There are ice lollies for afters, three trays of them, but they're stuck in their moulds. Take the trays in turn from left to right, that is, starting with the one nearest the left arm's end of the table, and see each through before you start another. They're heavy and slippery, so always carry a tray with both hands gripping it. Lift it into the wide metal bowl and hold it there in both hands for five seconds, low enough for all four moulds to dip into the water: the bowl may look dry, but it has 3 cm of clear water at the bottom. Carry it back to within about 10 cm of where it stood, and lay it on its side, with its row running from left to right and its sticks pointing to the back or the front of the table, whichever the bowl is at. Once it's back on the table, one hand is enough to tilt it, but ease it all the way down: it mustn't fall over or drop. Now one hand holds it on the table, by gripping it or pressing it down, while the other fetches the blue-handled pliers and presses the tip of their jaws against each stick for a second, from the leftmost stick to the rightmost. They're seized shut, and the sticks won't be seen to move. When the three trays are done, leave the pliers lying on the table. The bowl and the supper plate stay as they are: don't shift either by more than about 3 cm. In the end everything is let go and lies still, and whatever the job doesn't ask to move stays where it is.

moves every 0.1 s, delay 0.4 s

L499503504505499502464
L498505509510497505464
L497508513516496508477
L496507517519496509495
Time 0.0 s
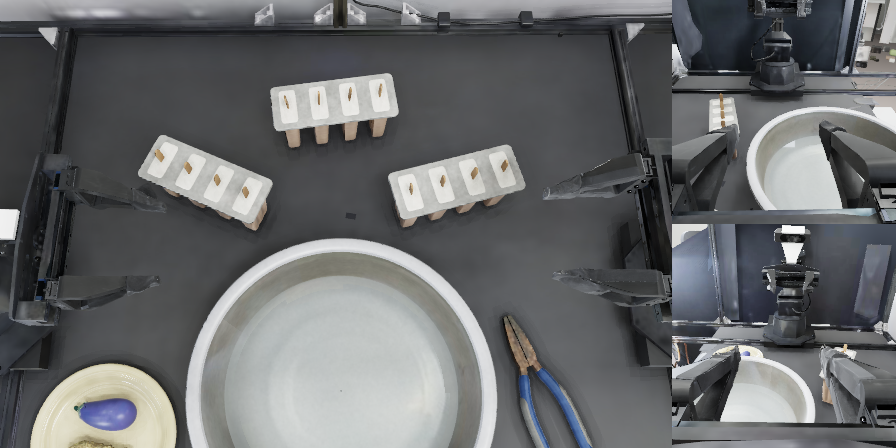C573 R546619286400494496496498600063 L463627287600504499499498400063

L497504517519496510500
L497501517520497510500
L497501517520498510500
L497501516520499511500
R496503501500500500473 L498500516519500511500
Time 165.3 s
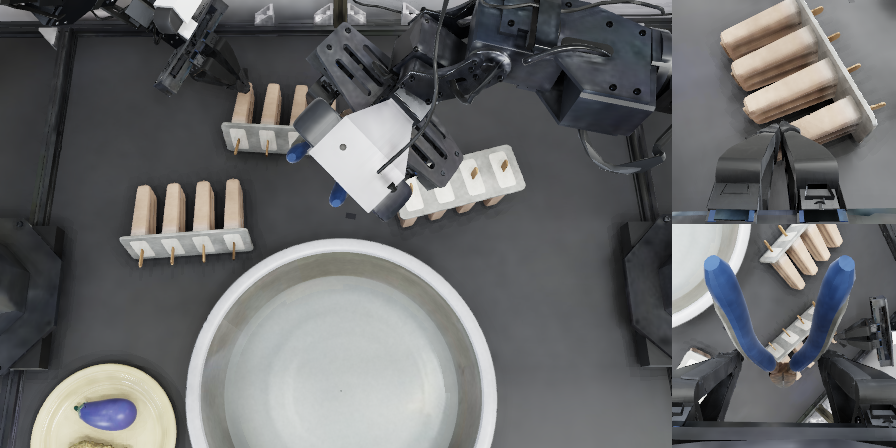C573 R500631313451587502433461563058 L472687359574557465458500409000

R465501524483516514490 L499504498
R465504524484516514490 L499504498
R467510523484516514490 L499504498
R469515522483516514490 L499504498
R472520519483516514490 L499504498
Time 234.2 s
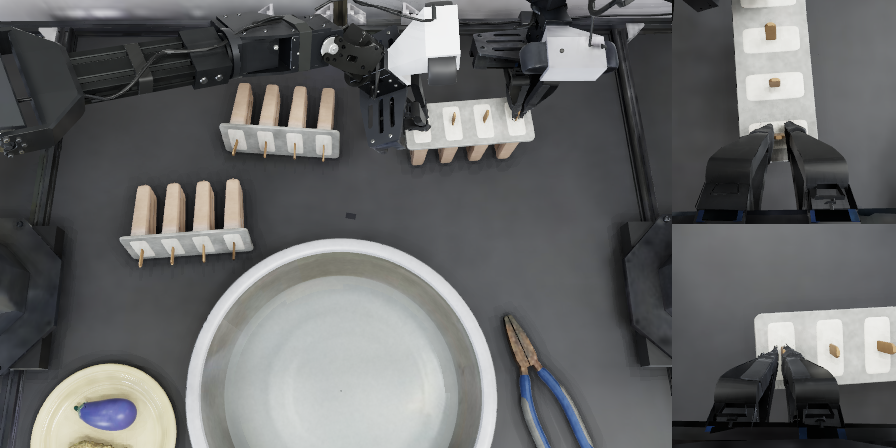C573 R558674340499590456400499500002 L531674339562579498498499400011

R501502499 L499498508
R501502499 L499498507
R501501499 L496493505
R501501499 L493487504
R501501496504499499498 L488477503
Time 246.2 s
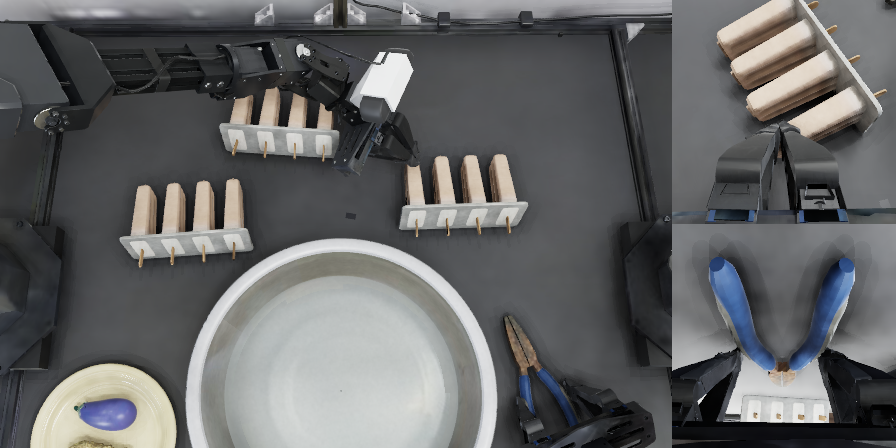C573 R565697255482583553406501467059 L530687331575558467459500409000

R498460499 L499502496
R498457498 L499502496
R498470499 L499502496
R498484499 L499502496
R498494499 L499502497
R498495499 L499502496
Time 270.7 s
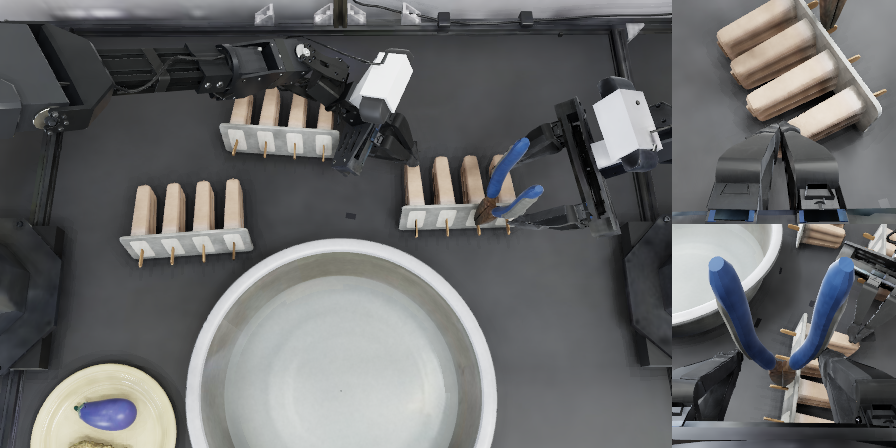C573 R549663310415552486482497598059 L530687331574558467459500409000

R503506497 L500502497
R503506497 L500503497
R504506497 L500502497
R504506497 L500502497
R503506497 L500503497
R502505497 L500502497
R502504497 L500502497
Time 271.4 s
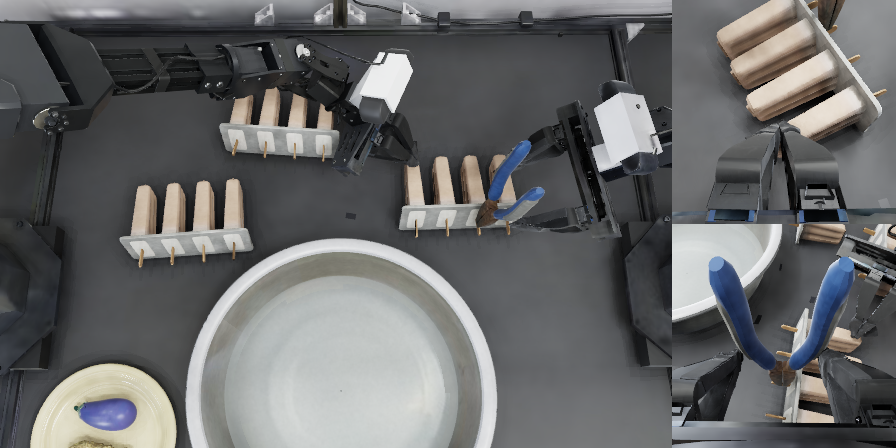C573 R550664310415552487483498599059 L530687331574558467459500409000

R502504498 L500502497
R502504498 L500502497
R502504498 L500503497
R501503498 L500502497
R501503498 L500502497
R501503498 L500502497
R501503498 L500502497
R501503498 L500502497
R501503498 L500502497
R501503498 L500502497
R501503498 L500502497
R501503498 L500503497
R501503498 L500502497
R496493501 L500502497
R490483505 L500502497
R493477503 L500502497
R495469502 L500502497
R504467503503499504490 L500502497
R512470502503499504490 L500502497
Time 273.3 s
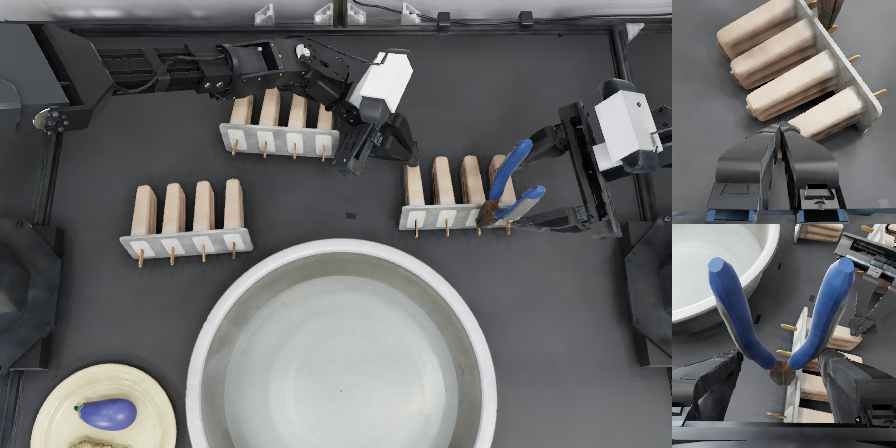C573 R550664310416553487485500599059 L530687331574558467459500409000

R517478506503501504490 L500502497
R518486507502502504490 L500502497
R515494505502501503490 L500503497
R511499504502501503490 L500502497
R505498504502501503490 L500502497
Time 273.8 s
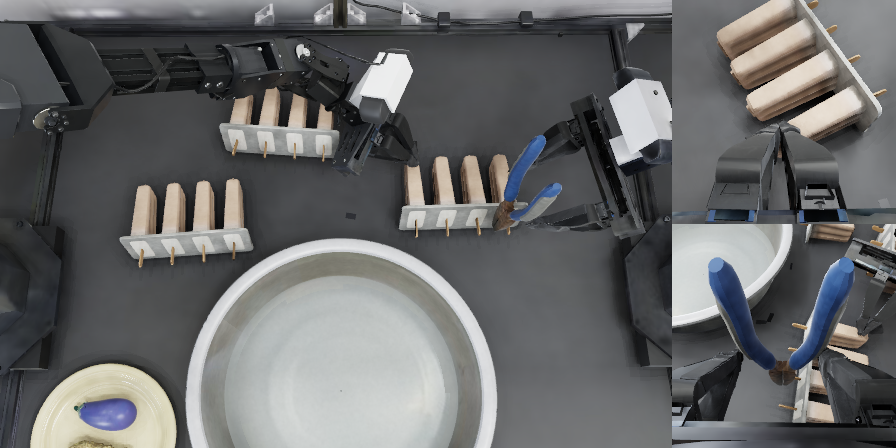C573 R553658308418555484481501598059 L530687331574558467459500409000

R501498504501501503490 L500502497
R499498505501501503490 L500503497
R497498505501501503490 L500502497
R496498505501501503490 L500502497
R496499505500501503490 L500502497
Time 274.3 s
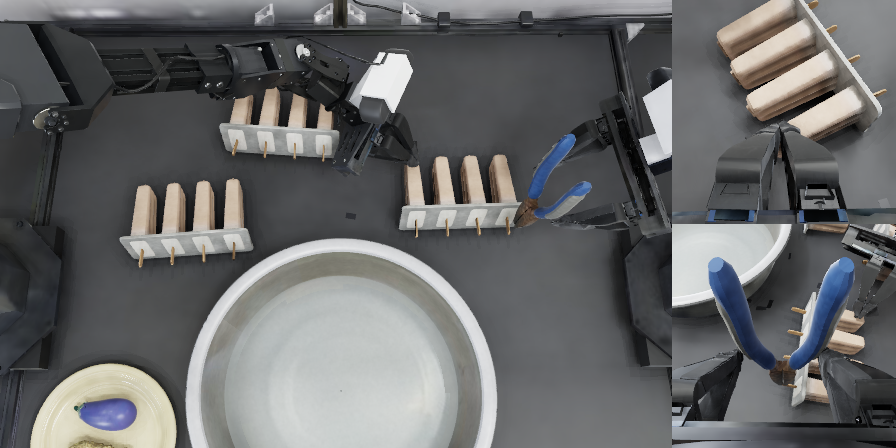C573 R560659308418555485482500598059 L530687331574558467459500409000

R496500505501502503490 L500502497
R496500506501502503490 L500502497
R496500506501502503490 L500502497
R496498505500502503490 L500503497
R496496505500502503490 L500502497
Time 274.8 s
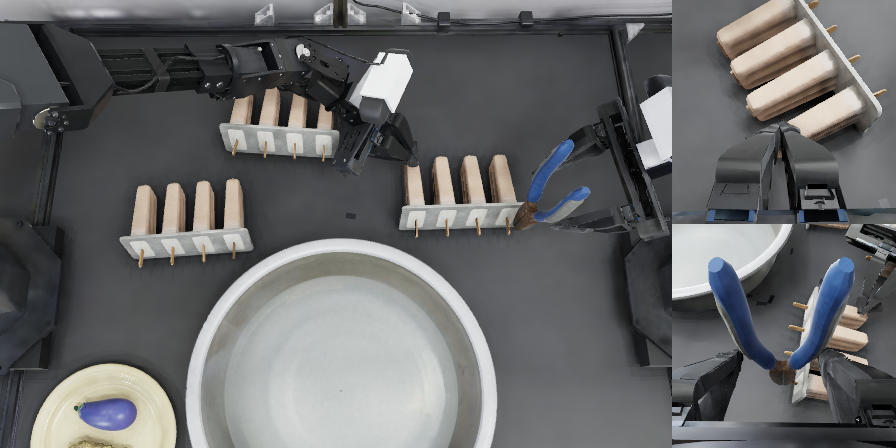C573 R560662308418555484481500598059 L530687331574558467459500409000

R496494506501502503490 L500502497
R496493507502502502490 L500502497
R496492506501501502490 L500502497
R496492505501501503490 L500502497
R496492505 L500502497
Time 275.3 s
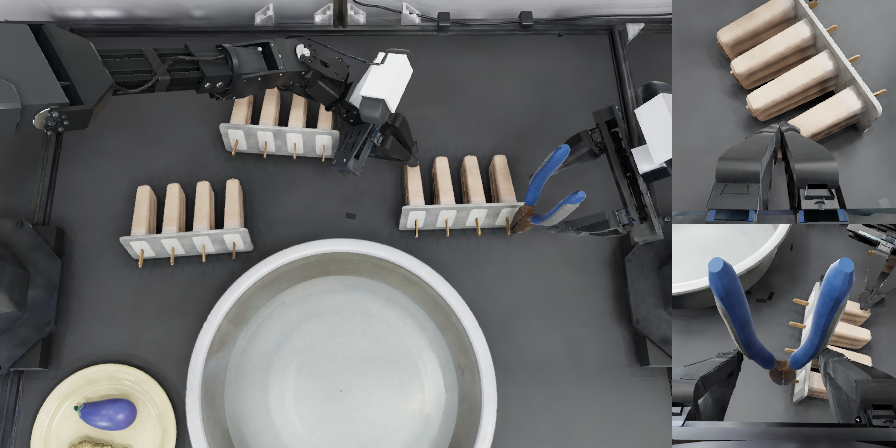C573 R560664308417554484482500598059 L530687331574558467459500409000

R497493505 L500502497
R498495504 L500503497
R499497503 L500502497
R499498501 L500502497
L500503497
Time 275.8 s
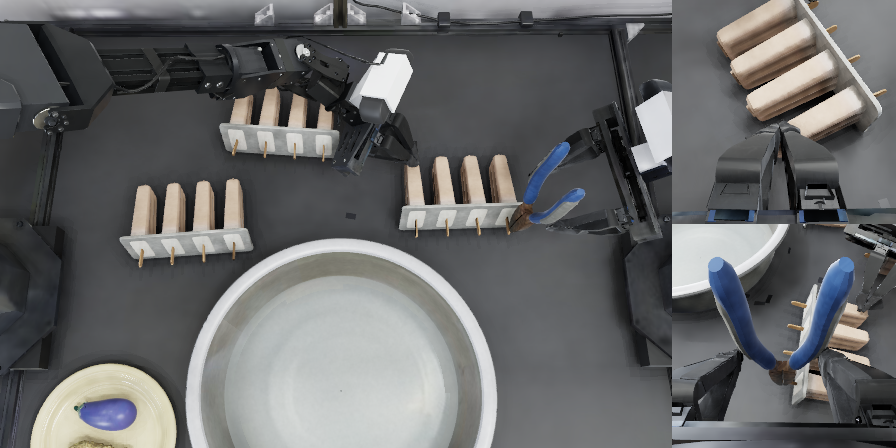C573 R560663309417553485483500598059 L530687331574558467459500409000

L500503497
L500502497
R501502500 L500502497
R502504500 L500502497
R502505500 L500502497
R502507499 L500503497
R503509496 L500503497
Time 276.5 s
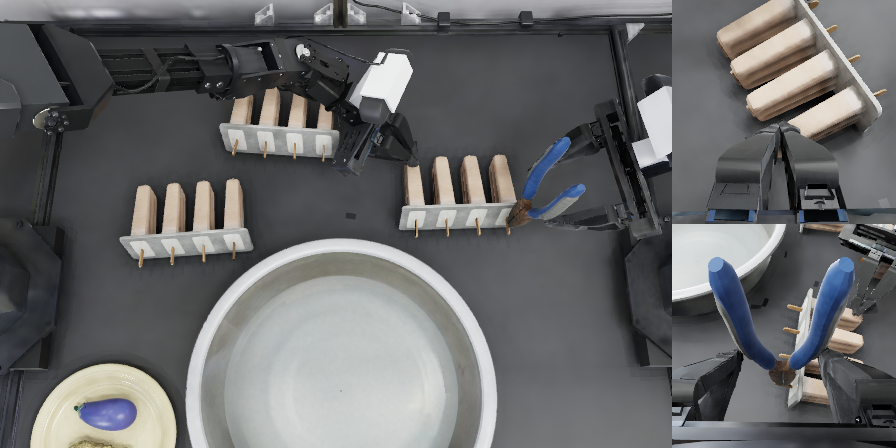C573 R559662310416552486483499599059 L530687331574558467459500409000

R505510495 L500502497
R506510495 L500503497
R504508495 L500503497
R503507495 L500502497
R503506495 L500502497
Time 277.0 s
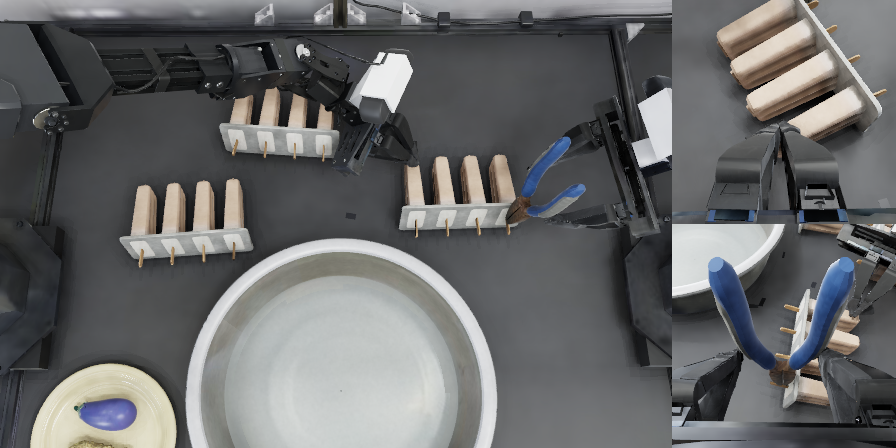C573 R560663310416552486482497598059 L530687331574558467459500409000

R503506496 L500502497
R503506496 L500503497
R503506496 L500502497
R502505496 L500502497
R502505496 L500502497
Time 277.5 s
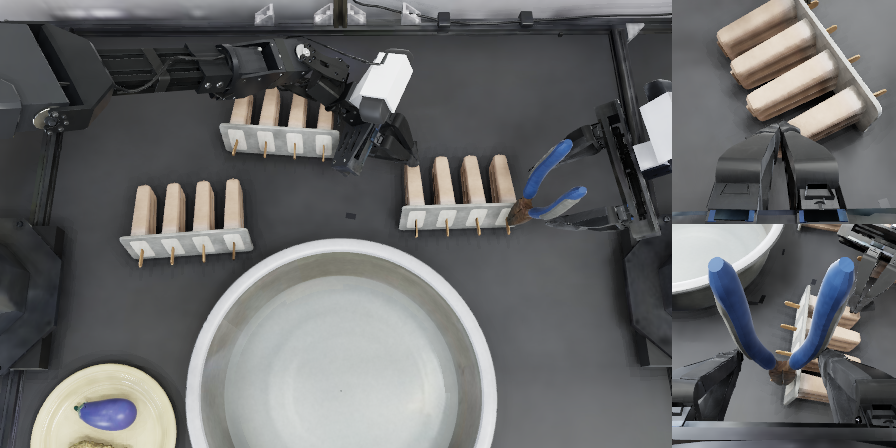C573 R560664310415552487483497598059 L530687331574558467459500409000

R502505496 L500503497
R501504497 L500502497
R501503497 L500502497
R501504496 L500503497
R501504497 L500503497
R501503497 L500502497
R501503497 L500502497
R501503497 L500503497
R501503497 L500503497
R501503497 L500502497
R501503497 L500502497
R501503497 L500502497
R501503497 L500503497
R496496501 L500499497
R491489505 L500495497
R492480503 L499487497
R494471503 L499480498
R496462500508495499490 L496470502
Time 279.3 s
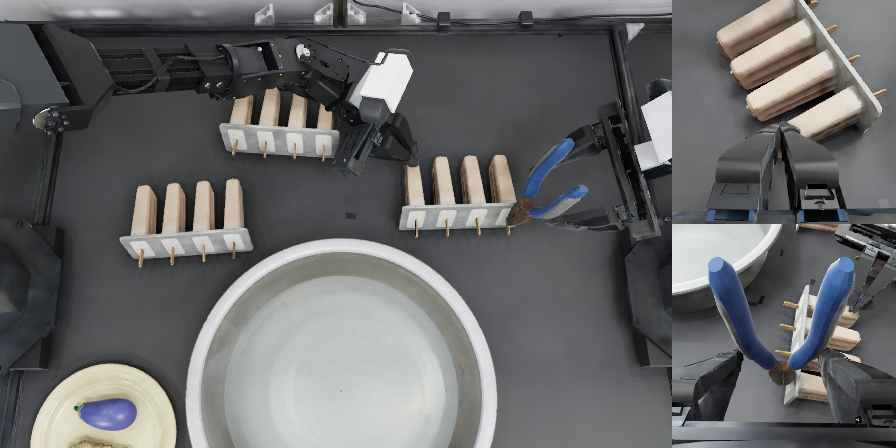C573 R560664310415551488484498599059 L530687331574558467459500409000

R496458496514491498490 L493461507
R497469486518487496490 L488454515500499497540
R499480480519486495490 L484453520500498496540
R499490479520486495490 L481454524500497496530
R498494480520486495490 L480456525501496497510
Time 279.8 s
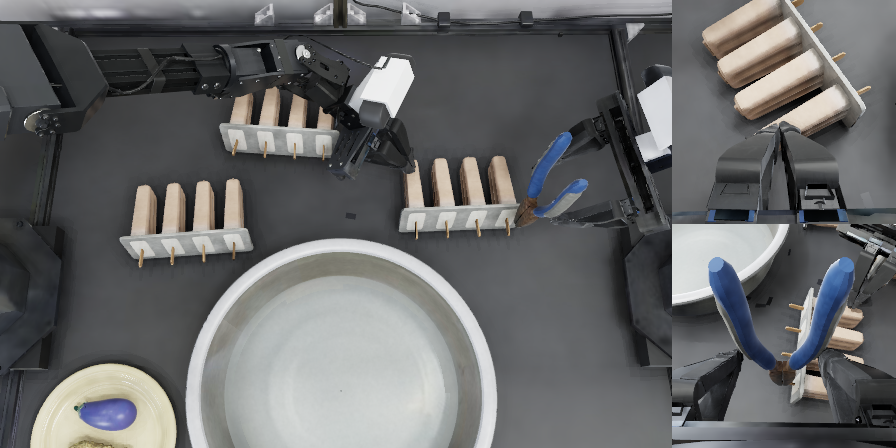C573 R560658309419557484481500598059 L528685328571561464456498410000

R497496482520486496490 L483460522501496497500
R497497482519486496490 L486463520501497497500
R496497483519486496490 L489469517500497497500
R496497483519486496490 L492473516500497497500
R495497484519485497490 L495478515500496496500
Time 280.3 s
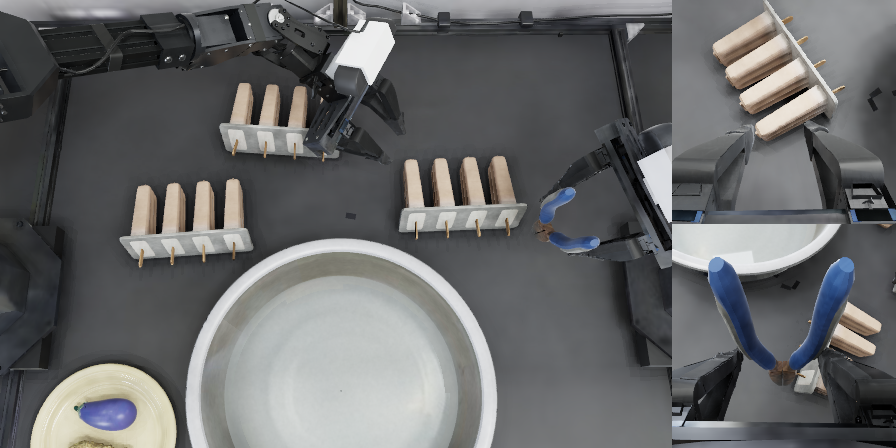C573 R561657298432571482458482589059 L521672331570560463455498411039

R494496484519485497490 L497483513500497497500
R493497484518486497490 L499484512500496497500
R492497483518485497490 L500484512501496497500
R491497483517485497490 L500484513501496496500
R491497482516485497490 L500484512501497496500
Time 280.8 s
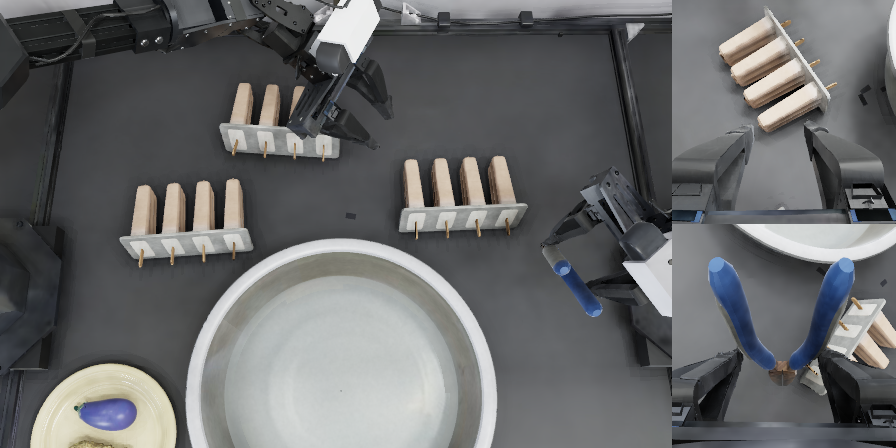C573 R564663288447584488437470572059 L517667333570560462454498411039

R492498481516485497490 L500488511500497497500
R492498479516485496490 L500492507
R492499479516485496490 L502495504
R492499478515485496490 L502496502
R492501478514485496490 L502497502
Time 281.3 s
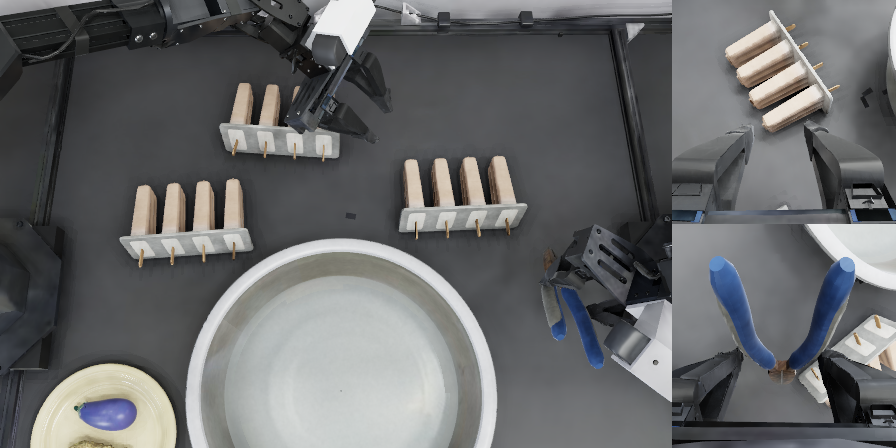C573 R565668281461592500419466547059 L517665334572559464456498410039

R492501476514486496490 L502497501
R492502476513486496490 L501498501
R492503475513486495490
R493505475513486495490
R494506474513486495490
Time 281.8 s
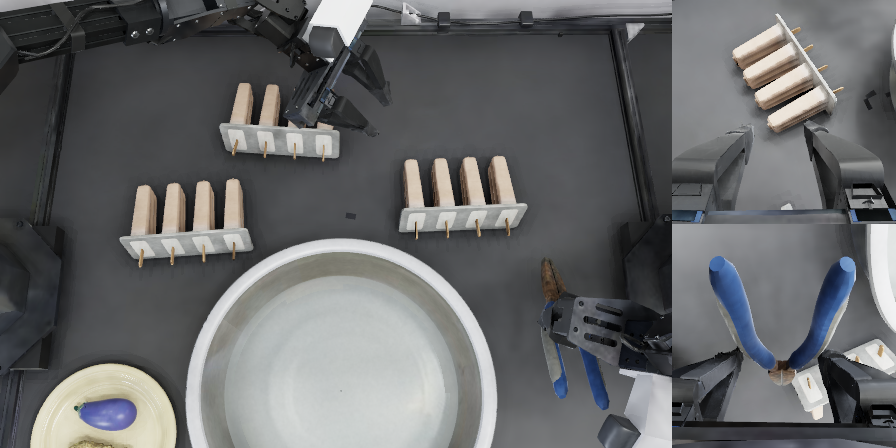C573 R566674273473595517406470519059 L517663335573558465457499410039

R494508475513486495490
R494510475513485495490
R493513477513485494490
R494515479512486494490
R493508484507490497490
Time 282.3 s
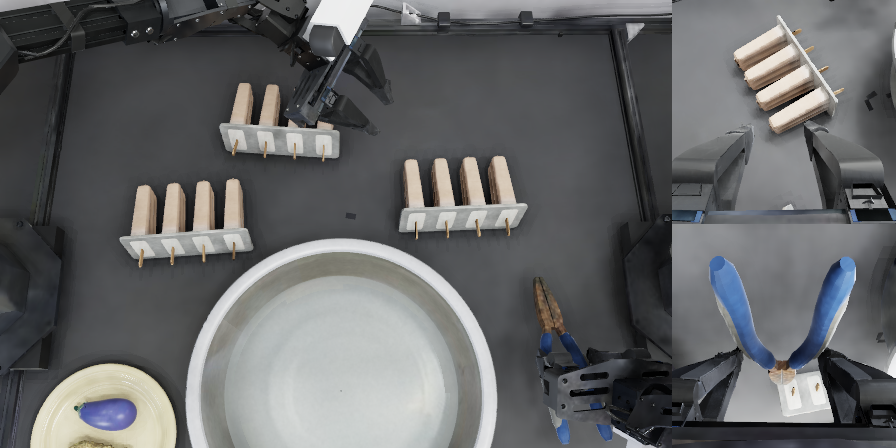C573 R566680265481592535402482492059 L517663336573558465457499410039

R493507487504493499490
R492507489503494500490
R492508489502495500490
R493505489500495500490
R492502490498497501490
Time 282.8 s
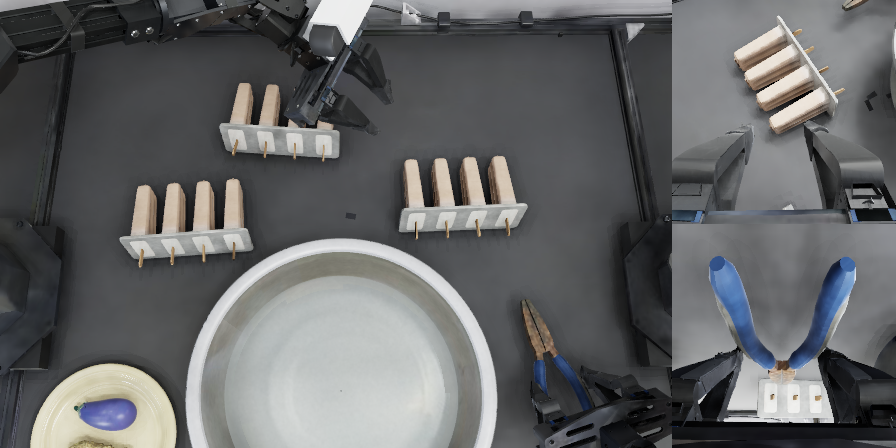C573 R567689259484585550404498472059 L517663336573558465457499410039

R492501490497498502490
R493501491497499503490
R493500491497499503490
R493500491497499503490
R493500492497499502490
